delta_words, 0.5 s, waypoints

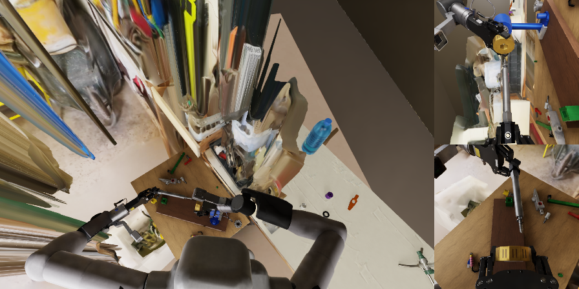R -70 1105 289, -67 72 19, 27 0 96, 58. L -271 1104 350, 81 3 59, -2 100 -3, 24. Camera 1202, 1 88 47, 100 -1 0

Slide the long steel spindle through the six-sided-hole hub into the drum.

R right 0 tipaway 0 close 41 L right 12 near 11 tipaway 2 cw 1 tipright 1 close 24
